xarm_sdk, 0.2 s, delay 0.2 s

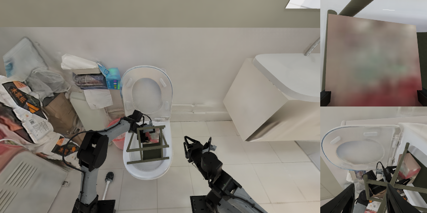R 249 -182 636, 92 33 -21, -22 0 -97, 45. L 396 29 440, 5 -55 -83, -100 -9 0, 77. Camera -57 -24 1250, 67 -4 -74, -4 -100 1
right.set_servo_cartesian([249.5, -181.6, 635.9, -102.3, 4.0, -71.2])
right.set_gripper_position(386)
left.set_servo_cartesian([395.7, 29.4, 439.7, -179.9, -33.8, -85.2])
left.set_gripper_position(670)

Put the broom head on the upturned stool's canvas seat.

right.set_servo_cartesian([249.5, -181.6, 635.7, -102.4, 4.0, -71.1])
right.set_gripper_position(393)
left.set_servo_cartesian([394.7, 29.5, 442.5, -180.2, -34.2, -85.2])
left.set_gripper_position(848)
